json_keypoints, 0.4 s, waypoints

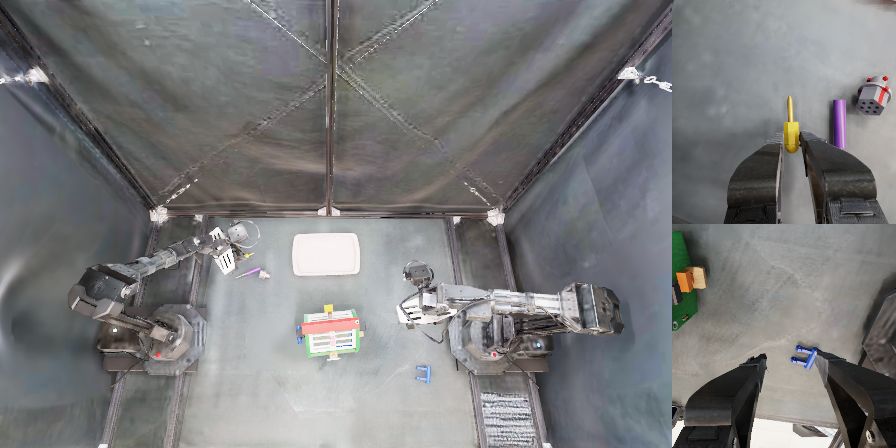R 19 -237 176, -3 7 -100, 16 -98 -7, 37. L 259 280 39, 20 -48 -86, -89 -45 5, 11. Camera -208 8 1243, 44 -2 -90, 0 -100 3
{"right": {"points": [22.9, -245.1, 295.9, 14.2, -208.9, 178.3, 23.3, -265.3, 174.2]}, "left": {"points": [235.5, 337.5, 142.0, 245.4, 273.1, 40.0, 273.0, 287.1, 38.6]}}

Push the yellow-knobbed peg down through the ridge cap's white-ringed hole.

{"right": {"points": [18.1, -246.3, 310.8, -13.9, -187.2, 207.3, 15.1, -233.0, 188.2]}, "left": {"points": [264.9, 257.0, 193.7, 260.9, 178.9, 102.2, 275.1, 190.4, 93.9]}}
